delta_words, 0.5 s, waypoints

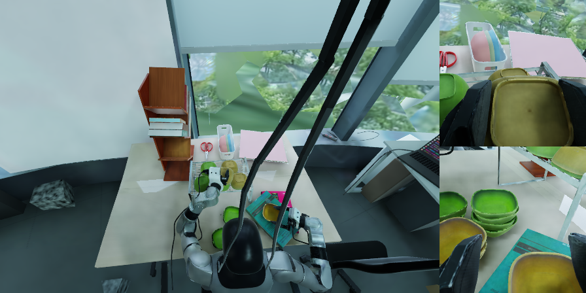R 243 859 343, -91 18 37, 35 -11 93, 63. L 5 741 517, 29 19 94, 95 -19 -25, 48. Camera 1021, -1 74 67, 100 1 0

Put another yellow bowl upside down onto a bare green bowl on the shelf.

R right 30 down 17 near 14 tipaway 5 cw 5 tipright 12 open 1 L left 6 down 28 away 11 tipnear 6 ccw 7 tipleft 9 close 44
